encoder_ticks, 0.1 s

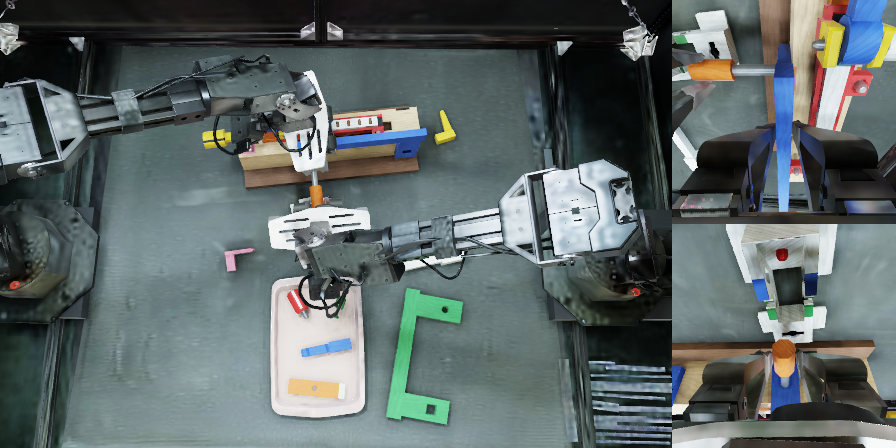R joints 3 30 0 -37 63 -73, 92 3 60, 54 6 -84, -10 100 1, 19. L joints 22 24 -5 -4 57 -164, 179 -16 111, 3 -25 -97, 99 12 0, 12. Camera -180 -17 993, 25 -1 -97, 1 -100 1
2086,2385,2051,1625,2767,1218,19,2301,2319,1996,2001,2692,186,12

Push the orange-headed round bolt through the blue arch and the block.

2074,2387,2047,1627,2769,1206,0,2301,2319,1996,2001,2692,186,0
